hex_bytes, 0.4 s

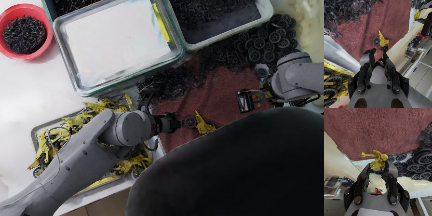R 344 886 179, 10 99 2, -20 0 98, 38. L 49 848 84, 60 79 14, 80 -60 -4, 17. Camera 944, 0 99 15, 100 0 0

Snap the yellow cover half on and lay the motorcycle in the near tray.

8FD808700725B0B7FEBBA800800800800800800D97
